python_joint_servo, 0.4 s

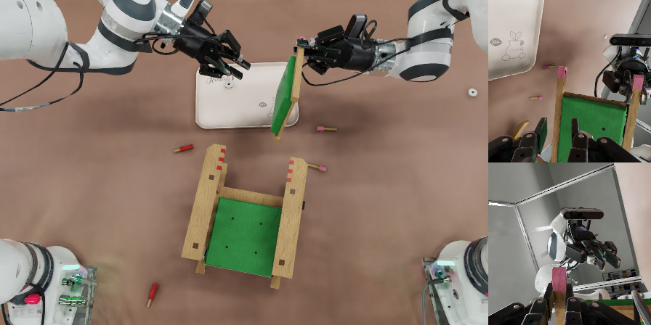R joints 6 28 8 -125 108 86 -50, 483 -114 280, -3 97 25, -25 24 -94, 15. L joints -19 25 -13 -108 -70 120 11, 462 26 230, -31 -83 -47, 25 -54 80, 28. Camera -82 7 1034, 35 2 -94, -1 -100 -2
right.servo_j([0.113, 0.480, 0.148, -2.186, 1.876, 1.502, -0.875])
right.gripper.move(0.015)
left.servo_j([-0.337, 0.438, -0.224, -1.880, -1.219, 2.089, 0.186])
left.gripper.move(0.028)

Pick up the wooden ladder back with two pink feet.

right.servo_j([0.079, 0.565, 0.219, -2.184, 2.004, 1.347, -0.938])
right.gripper.move(0.000)
left.servo_j([-0.335, 0.443, -0.227, -1.875, -1.220, 2.085, 0.188])
